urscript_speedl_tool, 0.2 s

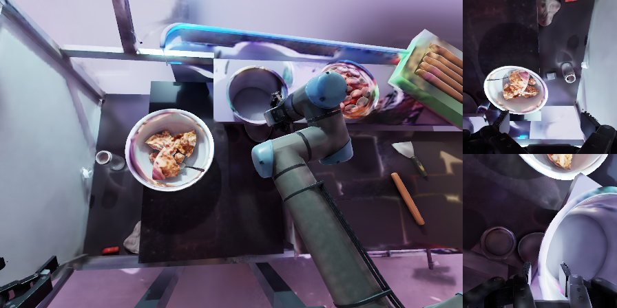R 203 681 290, -11 97 21, -43 -23 87, 38. L -339 450 -107, 2 88 47, -100 1 1, 88. Camera 993, 8 97 22, 100 -8 0

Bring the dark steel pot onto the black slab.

speedl(in_tool([0.002, -0.001, 0.055, 0.01, 0.00, 0.04]), a=5) # right
rq_move(145) # right
speedl(in_tool([0.000, 0.000, 0.000, 0.00, 0.00, 0.00]), a=5) # left
rq_move(0) # left
